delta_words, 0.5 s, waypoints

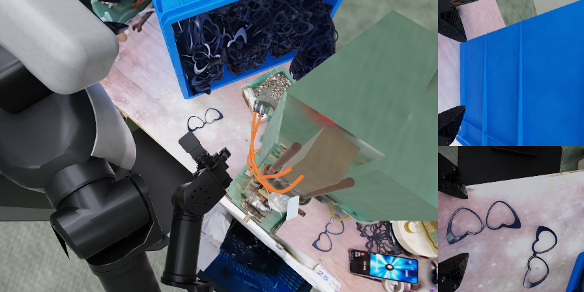R -27 1006 196, -6 95 32, 77 -16 62, 82. L -288 804 624, 77 58 27, 34 0 -94, 92. Camera 1059, 0 97 24, 100 0 0

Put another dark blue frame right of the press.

R left 4 down 38 near 1 tipleft 1 open 1
